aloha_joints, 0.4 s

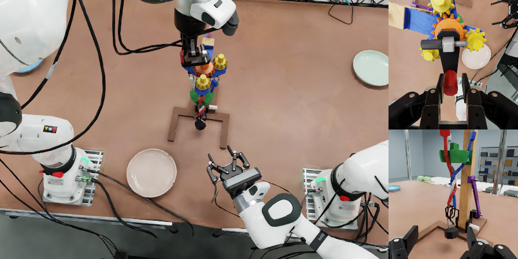R joints 26 -85 111 -155 5 159 106, 52 -53 180, 87 48 -15, 48 -88 0, 73. L joints 2 -12 -59 -87 -9 77 16, 193 71 530, -2 8 -100, -97 -25 0, 28. Camera -283 21 1153, 39 2 -92, 8 -100 1
[0.033, -0.202, -1.035, -1.526, -0.163, 1.351, 0.286, 0.32, 0.457, -1.481, 1.935, -2.701, 0.087, 2.768, 1.843, 0.83]

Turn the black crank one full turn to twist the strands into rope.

[0.033, -0.196, -1.040, -1.521, -0.158, 1.346, 0.286, 0.37, 0.457, -1.481, 1.936, -2.701, 0.087, 2.768, 1.843, 0.83]
